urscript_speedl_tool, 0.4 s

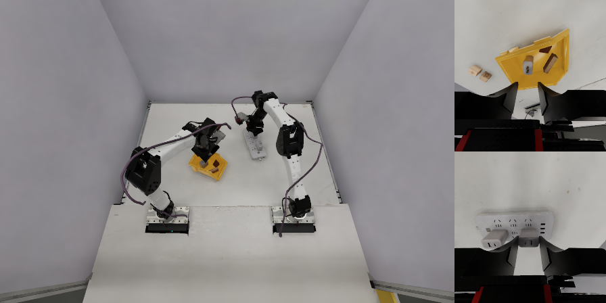R 160 895 646, -36 93 -8, -19 1 98, 48. L -126 854 454, 8 97 23, 74 9 -66, 49. Camera 974, 0 87 49, 100 0 0

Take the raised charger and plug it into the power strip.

speedl(in_tool([0.000, -0.026, 0.005, 0.00, 0.00, 0.00]), a=5) # right
rq_move(246) # right
speedl(in_tool([0.000, 0.000, 0.000, 0.00, 0.00, 0.00]), a=5) # left
rq_move(119) # left
